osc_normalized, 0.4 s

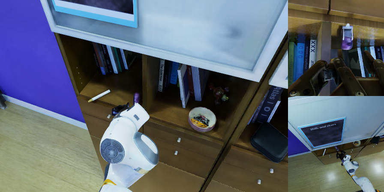R 753 212 68, 84 18 -51, -21 98 0, 39. Camera 238 -19 756, 63 23 -74, 33 -94 0

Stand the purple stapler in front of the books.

[0.062, 0.014, -0.190, 0.004, 0.005, -0.014, 0.13]
